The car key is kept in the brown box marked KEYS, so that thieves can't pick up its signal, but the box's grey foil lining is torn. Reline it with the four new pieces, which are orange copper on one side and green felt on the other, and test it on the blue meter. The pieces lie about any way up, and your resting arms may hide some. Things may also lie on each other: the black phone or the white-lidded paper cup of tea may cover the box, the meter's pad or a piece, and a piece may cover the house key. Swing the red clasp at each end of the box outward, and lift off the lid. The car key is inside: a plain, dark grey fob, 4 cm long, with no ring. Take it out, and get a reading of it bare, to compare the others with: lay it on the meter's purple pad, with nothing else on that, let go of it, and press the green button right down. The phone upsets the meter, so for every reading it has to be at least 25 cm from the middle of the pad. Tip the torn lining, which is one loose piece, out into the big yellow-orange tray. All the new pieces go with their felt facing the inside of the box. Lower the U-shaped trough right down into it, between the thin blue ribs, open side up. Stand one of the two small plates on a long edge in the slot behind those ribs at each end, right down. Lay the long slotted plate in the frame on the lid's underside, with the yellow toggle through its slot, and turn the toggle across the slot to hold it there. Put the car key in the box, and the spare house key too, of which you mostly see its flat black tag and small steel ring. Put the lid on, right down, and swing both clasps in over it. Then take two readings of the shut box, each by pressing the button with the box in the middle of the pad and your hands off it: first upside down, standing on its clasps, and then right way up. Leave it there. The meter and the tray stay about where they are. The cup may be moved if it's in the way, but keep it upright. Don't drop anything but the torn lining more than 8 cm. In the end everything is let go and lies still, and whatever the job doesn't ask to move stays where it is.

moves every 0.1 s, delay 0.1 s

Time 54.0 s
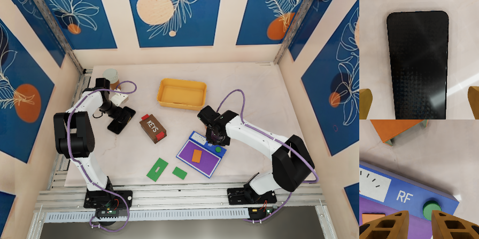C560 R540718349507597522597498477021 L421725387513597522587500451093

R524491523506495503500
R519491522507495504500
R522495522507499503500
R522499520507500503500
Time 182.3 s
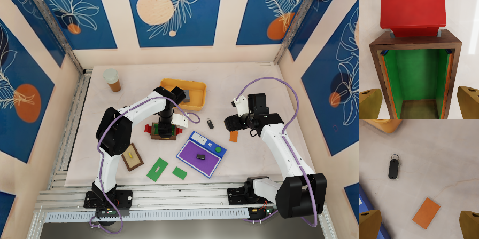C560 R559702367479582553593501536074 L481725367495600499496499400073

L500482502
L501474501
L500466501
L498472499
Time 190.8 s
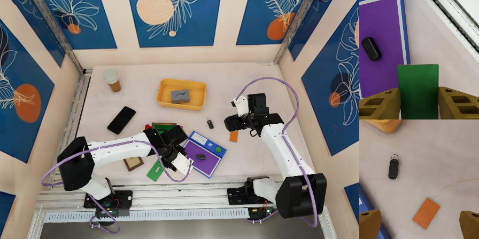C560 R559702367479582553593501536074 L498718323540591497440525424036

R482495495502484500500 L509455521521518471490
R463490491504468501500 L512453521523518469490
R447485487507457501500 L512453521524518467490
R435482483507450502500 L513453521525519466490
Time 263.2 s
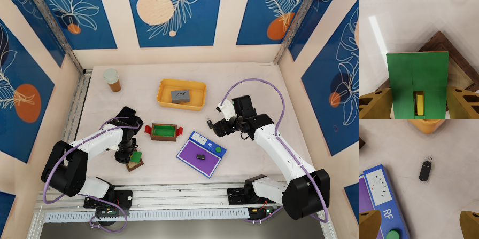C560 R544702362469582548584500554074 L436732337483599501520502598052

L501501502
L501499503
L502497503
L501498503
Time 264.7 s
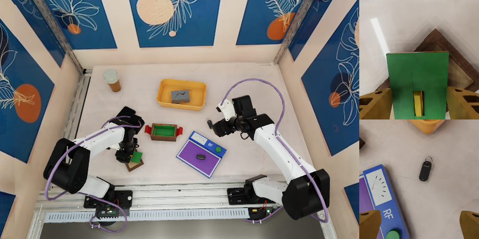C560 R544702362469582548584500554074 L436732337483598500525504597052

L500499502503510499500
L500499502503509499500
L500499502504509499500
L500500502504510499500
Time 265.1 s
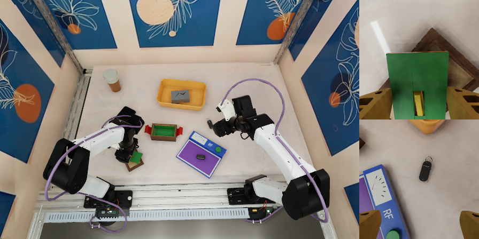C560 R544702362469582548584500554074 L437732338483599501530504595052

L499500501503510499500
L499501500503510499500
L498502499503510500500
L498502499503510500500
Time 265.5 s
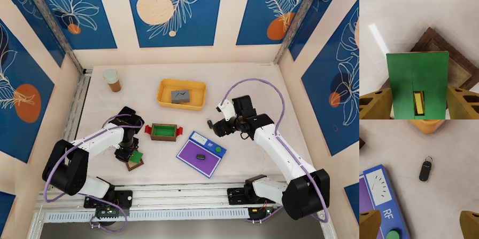C560 R544702362469582548584500554074 L437732338484599503536503593052

L498502499503510500500
L498502499502510500500
L498502499502510500500
L498502499502510500500
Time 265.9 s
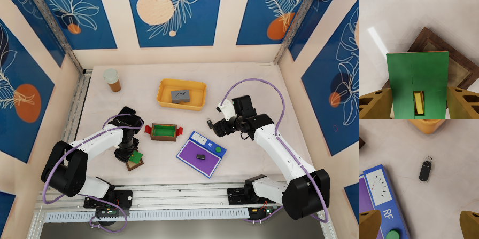C560 R544702362469582548584500554074 L437732338485599505542502591052

L498502499503510499500
L498502499503510499500
L499502499503509500500
L499502499502509500500
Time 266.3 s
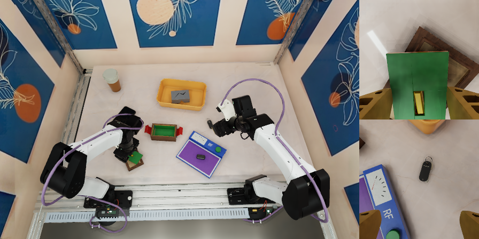C560 R544702362469582548584500554074 L437732339485599506548502588052

L499503499502509500500
L498503499502510500500
L499503499502510499500
L499502499502510499500
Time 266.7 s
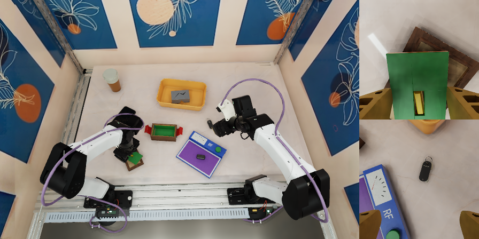C560 R544702362469582548584500554074 L437732339486599507554502584052

L499502499502510499500
L499502499502510499500
L499502499502510499500
L499502499502509499500
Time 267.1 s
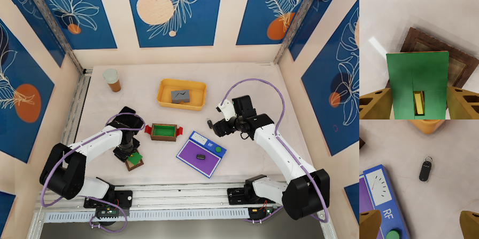C560 R544702362469582548584500554074 L437732339486599508559502580052

L499502499502509499500
L499502499502509499500
L499502499502509499500
L499503499502509499500
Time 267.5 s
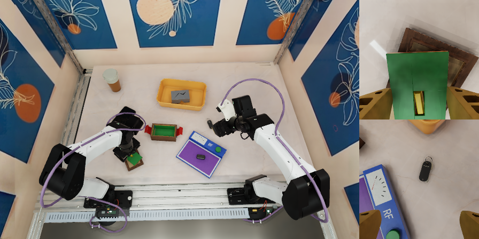C560 R544702362469582548584500554074 L437732339486599508564502577052

L499503499502509499500
L499503499502509499500
L499503499502509499500
L499503499502509499500
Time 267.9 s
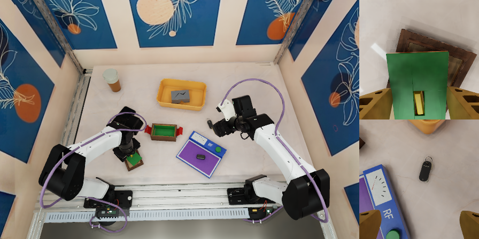C560 R544702362469582548584500554074 L437732339487599509568502573052

L499502499502510499500
L499502499502510499500
L499502499502509498500
L499503499502509498500
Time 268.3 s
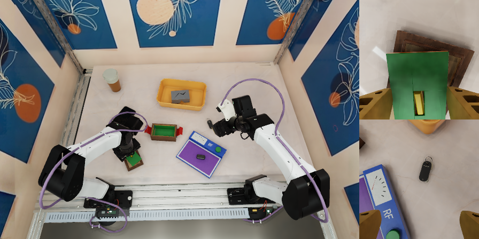C560 R544702362469582548584500554074 L437732339487599510573503568052

L500503499502509498500
L500503499502509498500
L500503499502509498500
L501503498502509498500
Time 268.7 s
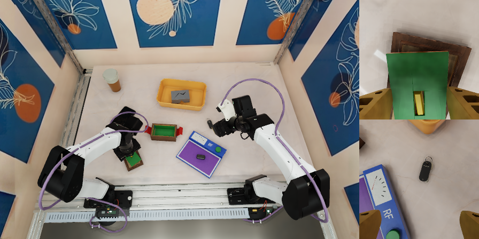C560 R544702362469582548584500554074 L438732339488599511577503563052

L501503498502509498500
L501503498502509498500
L500503499502509498500
L500503499501509498500
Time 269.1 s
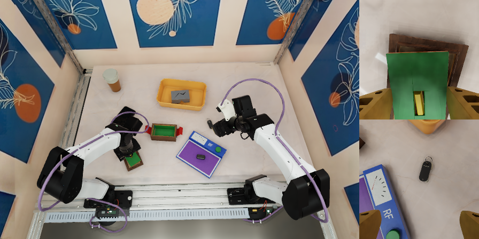C560 R544702362469582548584500554074 L438732339488599512581502559052

L501503499501509498500
L501503498501508498500
L500503498502507497500
L500503498502505497500
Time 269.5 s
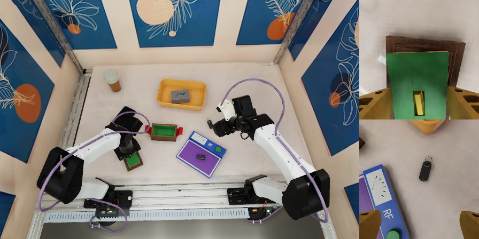C560 R544702362469582548584500554074 L438732340489599513584503554052

L500503498502504497500
L500503499501503498500
L500503499501503497500
L500502499501502498500
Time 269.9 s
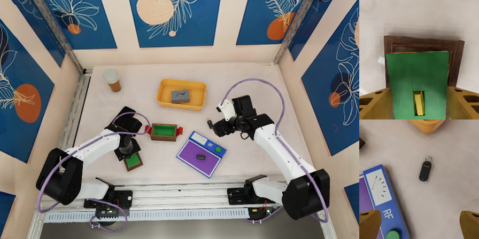C560 R544702362469582548584500554074 L438732339490599513586502551052

hold
hold
hold
hold
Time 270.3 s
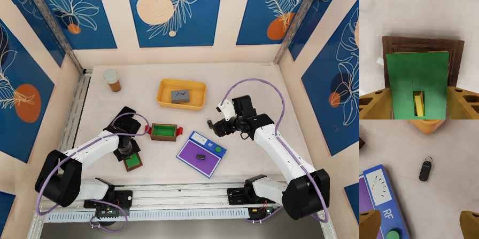C560 R544702362469582548584500554074 L438732339491599514587501550052

L500501499500503500500
L500500500500507500500
L500500500500509500500
L500499501500510500500
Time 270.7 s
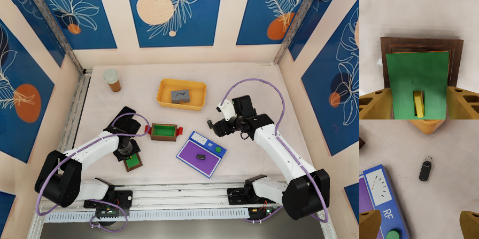C560 R544702362469582548584500554074 L438733339492599514588501547052

L499500501500507500500
L499500501501505500500
hold
hold
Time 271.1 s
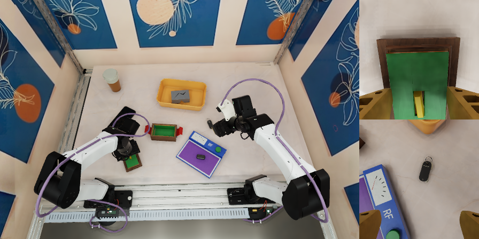C560 R544702362469582548584500554074 L438733338493599515592500540052

hold
hold
hold
hold
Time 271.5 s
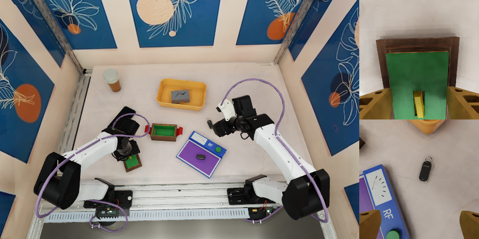C560 R544702362469582548584500554074 L438733339494599515592500539052

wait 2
L500501501
L500502500
L499503500
L499504500
L499503500
L499502500
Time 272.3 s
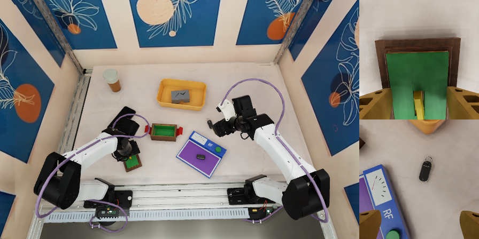C560 R544702362469582548584500554074 L437734339494599515592500539052

hold
hold
L499501500500500501514
L499501500500500501513
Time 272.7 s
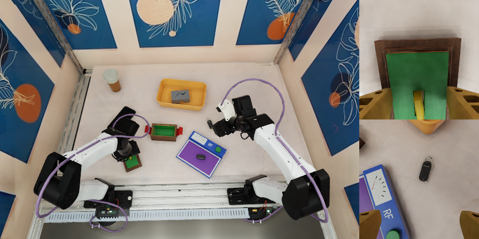C560 R544702362469582548584500554074 L437734339494599516592499540055

L499501500500500501508
hold
hold
hold
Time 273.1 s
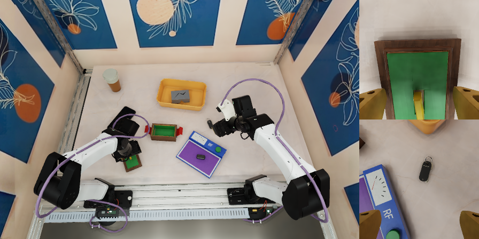C560 R544702362469582548584500554074 L437734339494599516592499540065

hold
hold
L501492499
L501484498
L501477499
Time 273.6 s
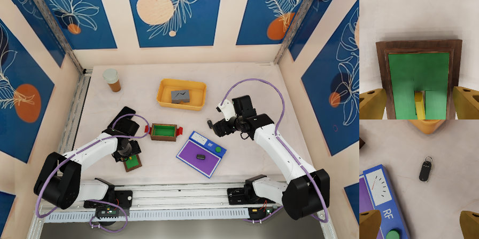C560 R544702362469582548584500554074 L437734339493598516592500540065

L501470500
L501475500
L500483497
L499491495
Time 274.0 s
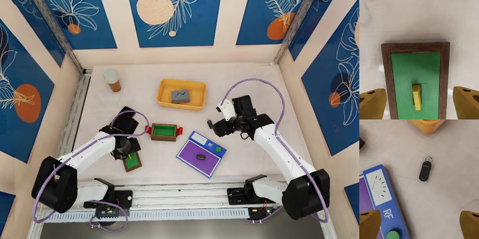C560 R544702362469582548584500554074 L437728340494598518592499540065

L500491496
L501491498
L501491498
L501492499
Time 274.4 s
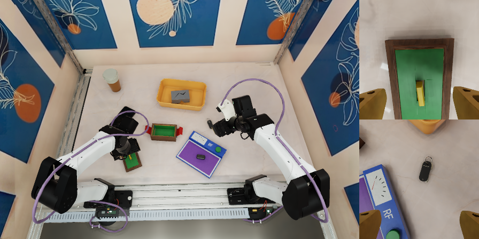C560 R544702362469582548584500554074 L437728339493598516592500540065

L501495499
L501497499
hold
hold
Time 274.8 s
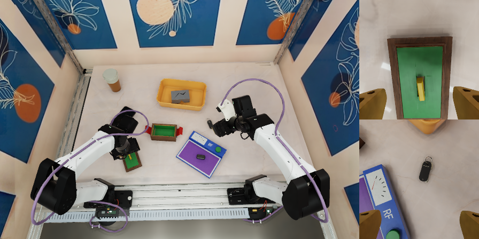C560 R544702362469582548584500554074 L437726338493598516592500539065

hold
hold
L502503498496499498495
L503506496492498496495
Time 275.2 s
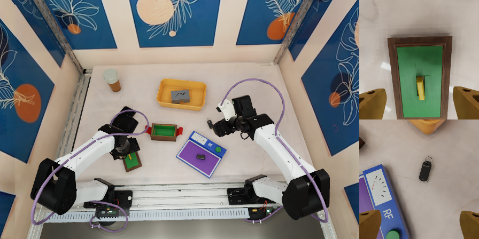C560 R544702362469582548584500554074 L437726338493598516592500540064

L504510493488496494494
L504514489484496492494
L503512489486496493494
L503511491490498495494
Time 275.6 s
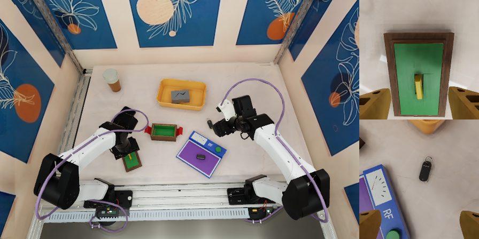C560 R544702362469582548584500554074 L438728337497600507590500543054

L504511493493500496494
L502513495495500497494
L502515495495500497494
L501517496496500497494
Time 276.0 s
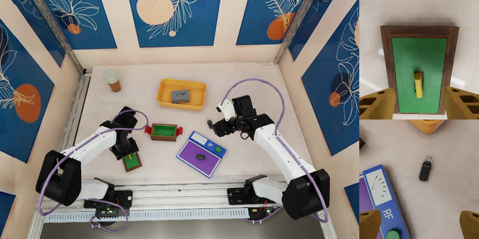C560 R544702362469582548584500554074 L438729337498600504590500544046

L501518496496500497494
L501517496496500498494
L501515496496500498494
L500513496497500498494
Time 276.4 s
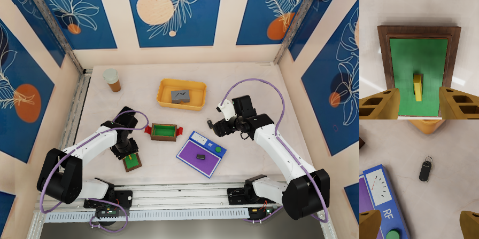C560 R544702362469582548584500554074 L439730337498600503590500544037

L501512496497500497494
L501512496497500497494
L500512496497500498494
L500510496497500498494
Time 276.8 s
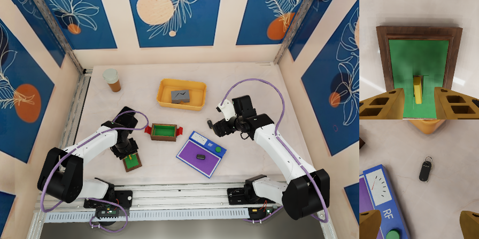C560 R544702362469582548584500554074 L438732336499600502590500544027

L500506497499501499494
L501502499500501499494
L501501500500501499494
L500500500500501500494
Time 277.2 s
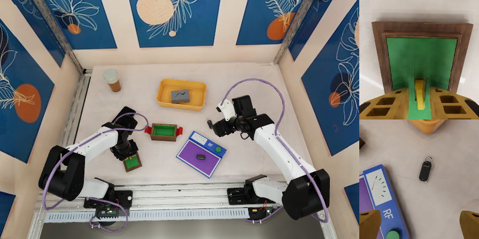C560 R544702362469582548584500554074 L438733336500600500590500544019

L500500500500500500494
L499500500500500500494
L499500500500500500495
L499500500500500500495
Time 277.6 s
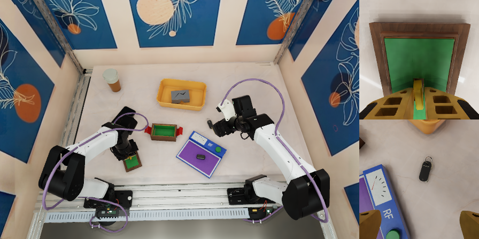C560 R544702362469582548584500554074 L439733336500600501590499544010

L500500499500500501495
L499500499500500501495
L500500499500500500495
L500500499500500500495
L500500499500500500507
hold
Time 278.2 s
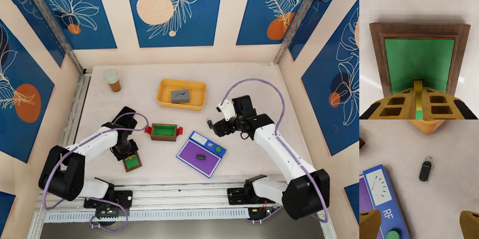C560 R544702362469582548584500554074 L439733336501600501590499544007

hold
hold
L500500499500518500500
L500500499500536501500
L500500499500547501500
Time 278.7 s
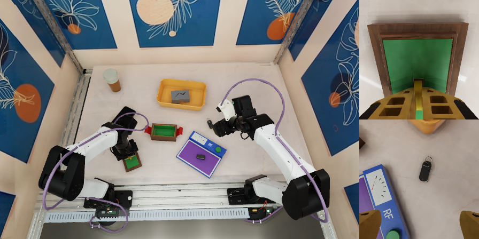C560 R544702362469582548584500554074 L439733336501600501593499537007

L500500499500551501500
L500500499500551501500
L500500499500550501500
L500500499500549501500
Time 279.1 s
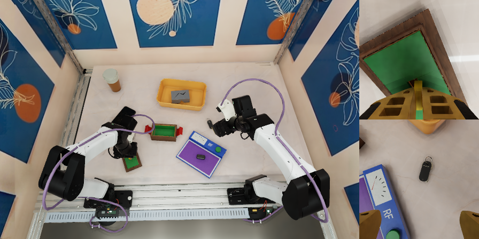C560 R544702362469582548584500554074 L439733336501600501599499486007

L500500499500549501500
L499500499500549501500
L499500500500549501500
L499500499500548501500
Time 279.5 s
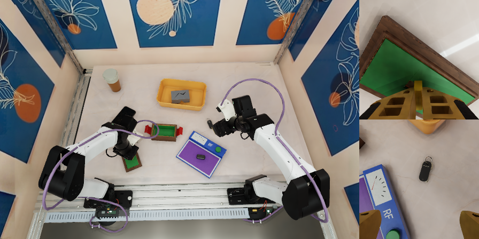C560 R544702362469582548584500554074 L439733336501600500586499448007

L500500499500548501500
L500500499500543501500
L499500500500538501500
L499500500500527501500
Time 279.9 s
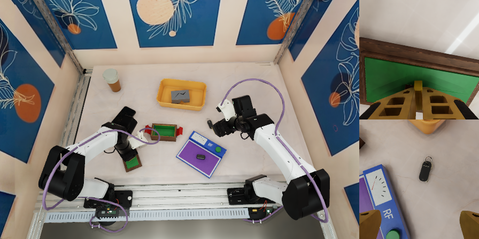C560 R544702362469582548584500554074 L439733336501600500556500417007

L499500499500517501500
L500500499500509501500
L500500499500505501500
L499500499500503501500
